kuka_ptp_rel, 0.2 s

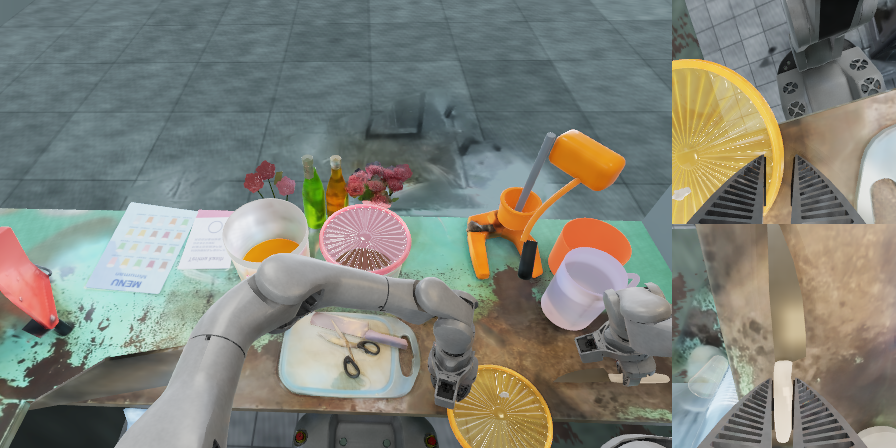R joints 40 -80 -165 -110 -10 -38 57, 359 -582 64, -1 -40 -92, 100 -2 -1, 21. L joints 6 -2 111 -80 18 -21 -57, 325 -183 22, -5 -14 -99, 31 94 -15, 29. Camera -30 49 1036, 66 4 -75, 3 -100 -3

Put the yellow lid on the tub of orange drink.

R: GRIP(0.0)
L: PTP_REL {A1 -0.19, A2 0.04, A3 -0.01, A4 -0.16, A5 0.18, A6 -0.17, A7 0.15}
L: GRIP(27.3)
